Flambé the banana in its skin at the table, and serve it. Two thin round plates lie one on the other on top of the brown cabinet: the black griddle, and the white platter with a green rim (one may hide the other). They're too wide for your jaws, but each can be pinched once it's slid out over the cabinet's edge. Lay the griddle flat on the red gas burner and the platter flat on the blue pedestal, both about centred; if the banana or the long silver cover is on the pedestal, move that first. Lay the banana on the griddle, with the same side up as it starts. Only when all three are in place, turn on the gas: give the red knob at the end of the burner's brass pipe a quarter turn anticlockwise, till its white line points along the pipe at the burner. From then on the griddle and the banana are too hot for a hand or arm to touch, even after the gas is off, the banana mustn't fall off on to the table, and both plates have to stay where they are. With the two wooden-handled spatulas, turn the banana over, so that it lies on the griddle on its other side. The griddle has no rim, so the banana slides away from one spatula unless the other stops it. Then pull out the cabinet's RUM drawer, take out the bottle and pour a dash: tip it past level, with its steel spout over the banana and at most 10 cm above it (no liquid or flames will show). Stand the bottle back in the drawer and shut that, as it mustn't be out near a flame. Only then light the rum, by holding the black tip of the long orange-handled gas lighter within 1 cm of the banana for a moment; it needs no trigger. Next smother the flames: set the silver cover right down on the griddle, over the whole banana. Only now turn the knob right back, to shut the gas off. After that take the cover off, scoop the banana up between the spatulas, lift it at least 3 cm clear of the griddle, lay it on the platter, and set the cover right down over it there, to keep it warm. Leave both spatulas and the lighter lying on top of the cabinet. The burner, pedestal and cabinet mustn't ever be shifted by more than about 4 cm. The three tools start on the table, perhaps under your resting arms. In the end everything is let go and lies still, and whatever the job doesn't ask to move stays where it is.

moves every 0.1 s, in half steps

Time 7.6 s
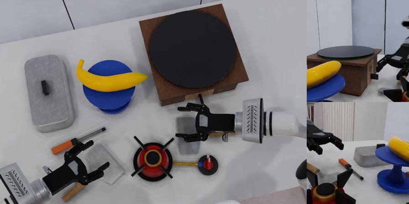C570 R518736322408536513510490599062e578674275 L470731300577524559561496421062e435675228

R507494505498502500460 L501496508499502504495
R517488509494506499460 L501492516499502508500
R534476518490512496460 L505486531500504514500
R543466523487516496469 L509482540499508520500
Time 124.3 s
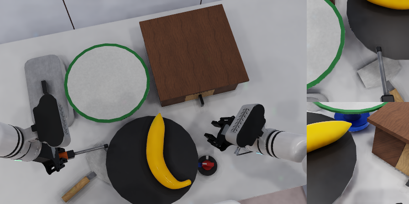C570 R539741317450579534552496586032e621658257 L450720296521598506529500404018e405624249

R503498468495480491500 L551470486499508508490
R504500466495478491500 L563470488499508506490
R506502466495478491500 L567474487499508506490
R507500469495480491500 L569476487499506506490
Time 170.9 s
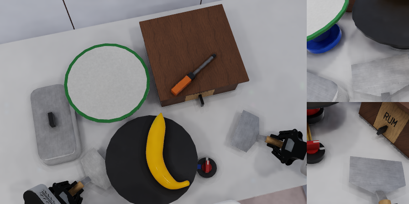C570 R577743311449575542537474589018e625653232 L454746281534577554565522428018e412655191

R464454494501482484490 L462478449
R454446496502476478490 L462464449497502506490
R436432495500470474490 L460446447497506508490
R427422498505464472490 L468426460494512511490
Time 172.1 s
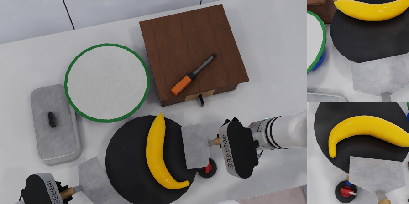C570 R540717305470594517477476594018e618641281 L455719277527590533536522410018e398635209

R462502496499488492490 L556488552498522512490
R472506499501492494490 L558488552498522512490
R482512501500494498490 L555492546496522513490
R490514500 L555488546496520512490
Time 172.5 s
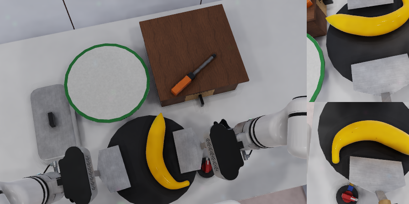C570 R536719304473595515471477593018e612643287 L465718286523594526521522405018e402640233

R492508501 L536492526499512506490
R494504499 L529498521499510504490
R496504499 L523506520497508506490
R498506500 L529502523499508506490
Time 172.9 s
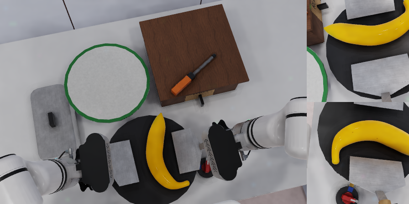C570 R536720304473595515471477593018e612644287 L470718290520595523514520403018e407640244

R498506502 L526502516499508504490
R496502501 L516500511
R496500499 L509504508500502500490
L506510503498502502490
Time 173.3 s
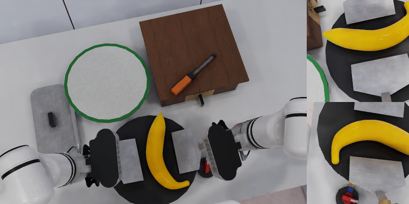C570 R536721304473595515471477593018e612645286 L473719292519596522511520403018e410641249

L507510505
L509510506
L505506505
L504504503
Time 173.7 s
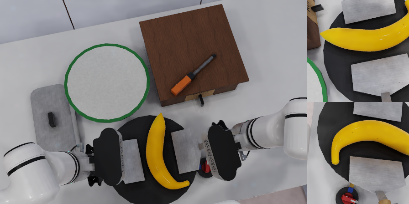C570 R536721304473595515471477593018e612645286 L473721292519596521510519402018e411642250

L502508502
L502506502
hold
hold
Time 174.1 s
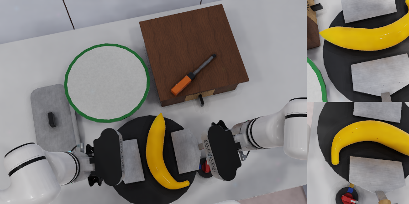C570 R536721304473595515471477593019e611645286 L473722293519596521510519402018e411642249

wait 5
R498502500 L504502501500502500490
R494504499 L506504501
R490506498 L508506499
R488506498 L510506502500504500490
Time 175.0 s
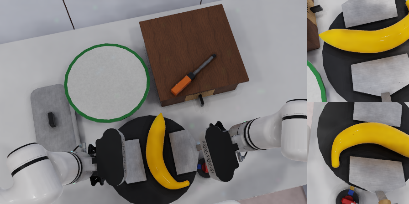C570 R534722304472595515471477593018e610646287 L475723293519596521509519402018e412643250

R488506498 L514504502
R486504498 L516502503
R486502498 L516502503
R486500498 L515502505
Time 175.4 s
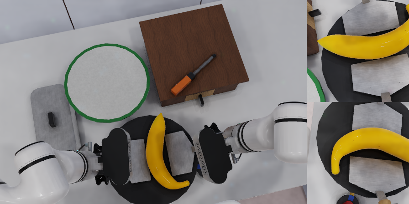C570 R531722303472595515471477593018e608647288 L478724293520596521508519402018e414644252

R486500498 L516500503
R486500500 L518498503
R484500499 L516500503
R484500497 L517500505
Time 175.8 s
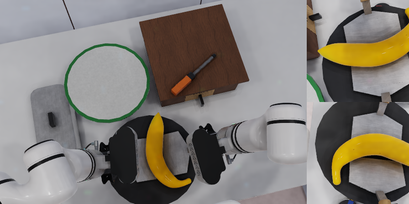C570 R528722302472595515471477593018e605648290 L481724294520596520508519402018e416645254

R486498498 L516498503
R488498498 L516496503
R492486501 L510484502
R496476499 L506474503
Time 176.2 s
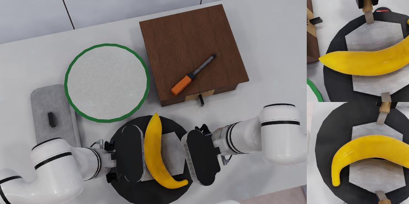C570 R526721302472595515471477593018e602648291 L483722294520596520508519402018e418644256

R498468500 L502468502
R504466503 L498466502
R504466503 L498464500
R504466503 L498464500
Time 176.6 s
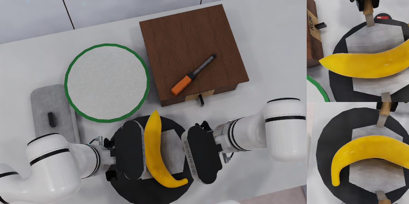C570 R526714302472595515471477593018e602645294 L484715294520596520508519402018e418641258

R504472503 L498472502
R504480503 L498480502
R504490501 L498488500
R502496500 L498494500
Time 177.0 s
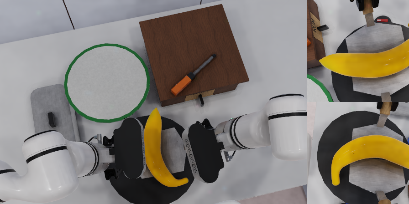C570 R526711302472595515471477593018e601642295 L483712294520596520508519402018e418639259

hold
hold
hold
R499500506 L495500505
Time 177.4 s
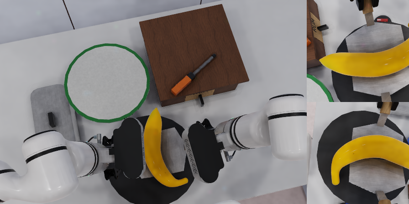C570 R526711302472595515471477593018e601642295 L483712294520596520508519402018e418639259

R496500512 L492500509
R486500524500498500490 L484500522498498502490
R476500533 L477500529
R466498547500498500490 L468500543500496500490
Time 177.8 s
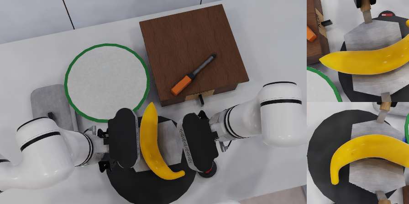C570 R523711308473595515470477593018e598641297 L480712299519596520508518402018e417637259

R460500554 L465500551
R454498559500496502490 L460502556500494500490
R454500557 L460502556498494500490
R465498539 L473500540
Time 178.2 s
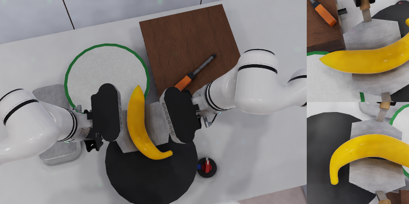C570 R516711320473595514468477592018e591640301 L472712310518596520510518402018e417636259

R465498539500498502490 L475500540500496500490
R459500550500496500490 L470502548
R461498548 L472500546502496500490
R460498544500496502490 L475500542
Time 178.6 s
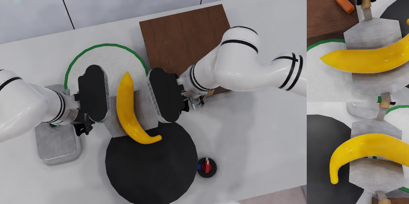C570 R510711329473595514466477591018e583638303 L466712319517596520512518402018e418635261

R459502550 L471502550500498498490
R464500545 L474500544
R461500542500496502490 L477500543498496498490
R457500552 L473500550
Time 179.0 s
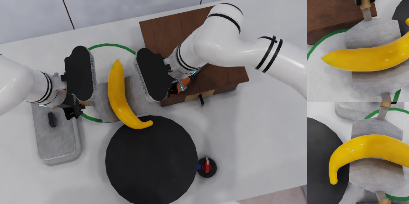C570 R504712340473595513464477590018e574637305 L459713328518596520514518403018e421634264

R468498535 L482500537
R467498527 L489500531500496500490
R467500537498496500490 L481502539
R467500537 L480502537
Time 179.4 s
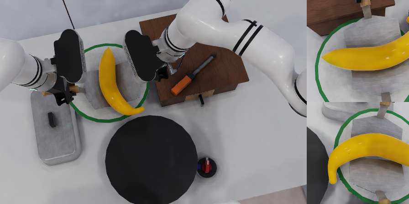C570 R498712348473595513463477590018e563634305 L453713336517596521516518403018e426632267

R470500519 L492502525
R481510507 L500510512
R489518502 L503518507
R494522499 L504524501
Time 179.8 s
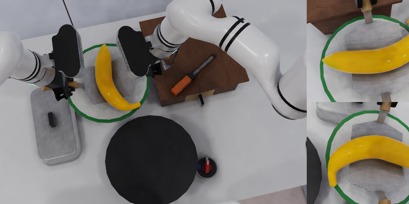C570 R496714350472595513463477590018e557633304 L453715338517596521516518403018e429632269

R496524499 L500526500
R498526498 L498528498
R500526498 L498528498
R502522500 L497522495500498502490
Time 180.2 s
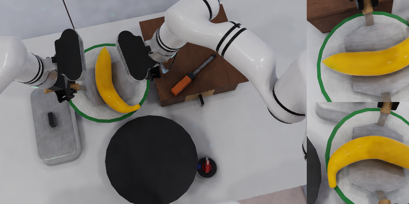C570 R495718350472595512463477590018e556635303 L453719339517596521516518403018e431634269

R502518500 L491514494499498504490
R500510500 L483504493497500508490
R502504500 L477498494496500510490
R502502500 L479492494498500512490
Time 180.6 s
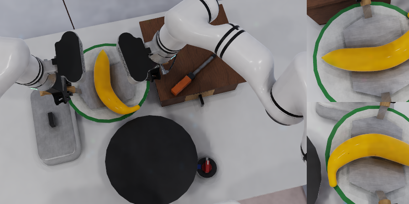C570 R495720350472595512463477590018e555636303 L450720337512597519516517403018e431634270

L479492494498500512490
R504502501 L479492494496502512490
R504502501 L478492496496500510490
R512498504503500494490 L486492498499500506490
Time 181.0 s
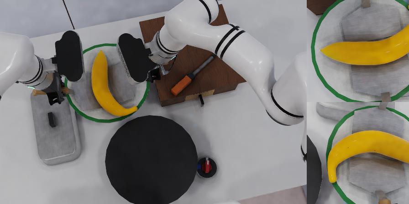C570 R495720350472595513463477590018e556636303 L446718336505598518515517402018e431632270

R517494507504500490490 L490496498
R521490506504498488490 L492498499
R521488508504500488490 L490500496
R521488508504500488490 L492500497
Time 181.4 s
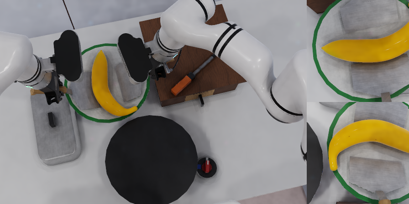C570 R500719351480597515461478589018e555634303 L445718336505598518514517403018e431632270

R519488507504500488490 L494500497
R521488506502500488490 L494498497
R521488506502500490490 L492496497
R512492504 L494498497
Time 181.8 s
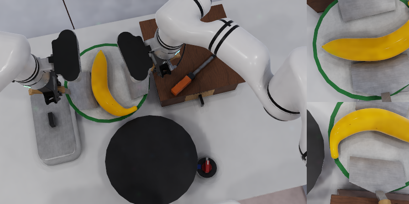C570 R503717352486598516460480589018e554632303 L444717336505598518514517403018e430631270

R512488504500498502490 L492494497
R515480505499498506490 L487486494501500496490
R519480505 L485486495
R515484505499502504490 L483490495501498496490
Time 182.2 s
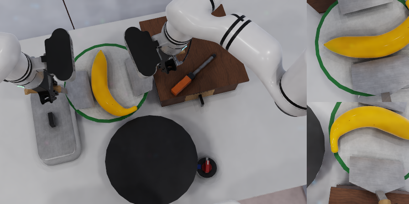C570 R506713353484597516459478589018e558631305 L443714336507598518515517403018e428630269

R506492501 L492496497
R504498499 L494500497
L498502498
hold
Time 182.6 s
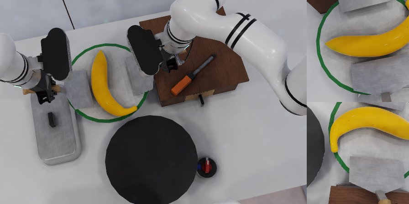C570 R506713353483597516460478589018e560631305 L442714336507598519515517403018e427630268

hold
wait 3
R502500502500504502490
R504500503501508504490
R511502508503516509490
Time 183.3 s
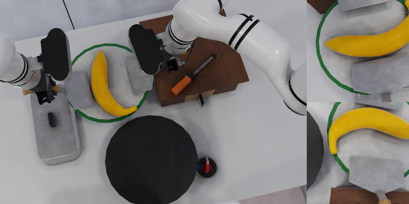C570 R506713353481597517465477591018e563632305 L442714335508598519515517403018e427630268

R520504514504522513490
R530504517506528515490
R532506517508532515490
R531506519508534515490
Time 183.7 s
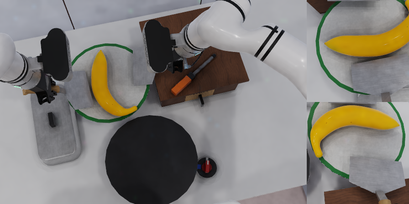C570 R511713355475594525487472595018e575637304 L442714335508598519515517403018e427630268

R531506519507532517490
R532504517509532518490
R534506518507534517490
R532506517507532517490
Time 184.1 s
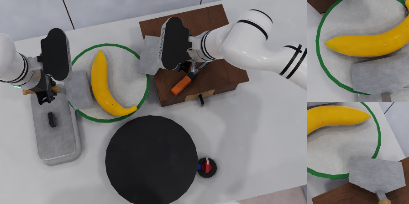C570 R516714358471589536515467593018e586643301 L442714335508598519515517403018e427630268

R530506517507534517490
R528506515507534517490
R528506515510532516490
R528506515507532517490
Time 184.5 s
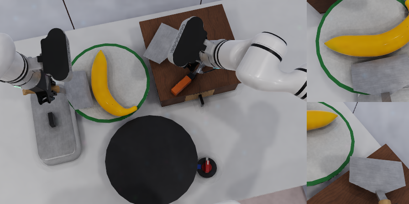C570 R522715362470583548542467584018e594649295 L442714335507598519515517403018e427630268

R528506515507532517490
R543510521507532517490
R555514525507532517490
R566516531506528515490
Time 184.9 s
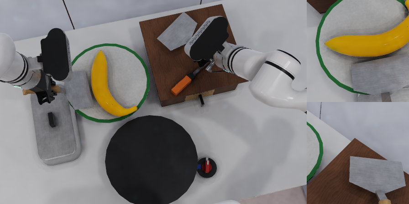C570 R532716367473577558564470570018e599656288 L442714335507598519515517403018e427630268

R559514526504522513490
R553512525502518511490
R536508516503512505490
R526510513503508505490
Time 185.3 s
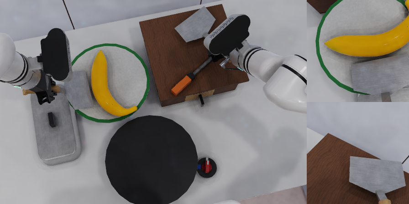C570 R541718371475574563574473562018e602659283 L442714335507598519515517403018e427630268

R520512514503508505490
R522514512501508504490
R515510509501506504490
R509506506
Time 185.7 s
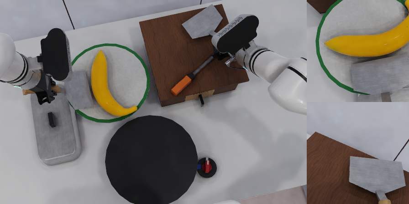C570 R545721373476573564577474558018e603660281 L442714335507598519515517403018e427630268

R504510503
R500512502
R500514502
R498512500
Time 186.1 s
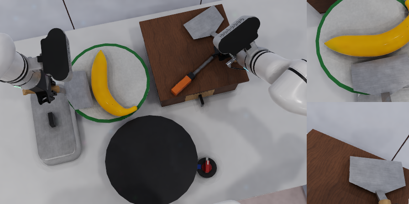C570 R546723374476573565578474557018e603661280 L442714335507598519515517403018e427630268

R498510500
R496510499
R496506499
R496504499
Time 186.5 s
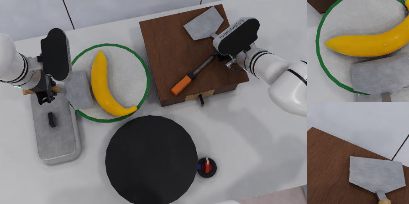C570 R546724374476572565578474557018e603661280 L442714335507598519515517403018e427630268

R496502499
hold
hold
hold
hold
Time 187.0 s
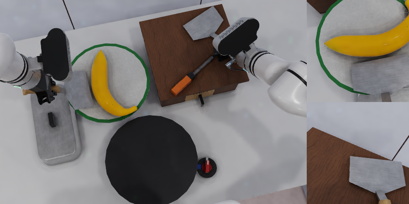C570 R546724374476572565578474557018e603662280 L442714335507598519515517403018e427630268

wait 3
R500502500500502500524
R500502500500502500524
R500500500500500500520
R504498501500500500505
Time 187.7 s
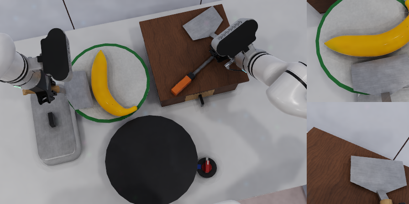C570 R546724374476572565578474557041e602662280 L442714335507598519515517403018e427630268

hold
hold
hold
R502494498 L500490500500498498490
R502488498 L502480500503494496490
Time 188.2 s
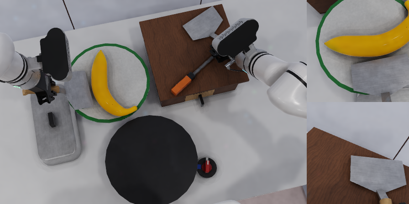C570 R546724373476572565578474557041e603661280 L442713335508598519516517403018e426630268

R506474491 L519472507507486493490
R509462485 L533470510510482489490
R518458477 L550484516510482488490
R525458470 L559498520510480488490
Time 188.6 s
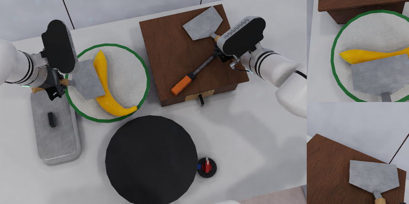C570 R547716369476572565578474557041e607659278 L450709338512596526531521407018e423631266

R525466474 L558504516508484489490
R524472476 L562508517508486489490
R525472474 L564512519510484489490
R525472472 L574514518510484489490
